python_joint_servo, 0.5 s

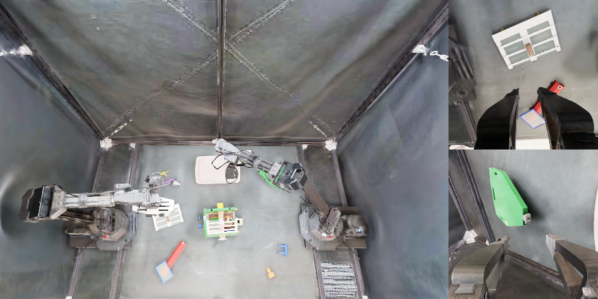R joints -32 45 -35 -19 117 -112, 273 -149 96, -10 -68 -73, 19 70 -68, 43. L joints 8 -23 36 0 77 -83, 25 246 166, 0 0 -100, 0 -100 0, 21. Camera -208 8 1243, 44 -2 -90, 0 -100 3
right.servo_j([-0.553, 0.794, -0.603, -0.327, 2.046, -1.949])
right.gripper.move(0.043)
left.servo_j([0.146, -0.404, 0.630, 0.004, 1.336, -1.451])
left.gripper.move(0.021)

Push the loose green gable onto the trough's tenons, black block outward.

right.servo_j([-0.582, 0.783, -0.520, -0.289, 2.010, -1.960])
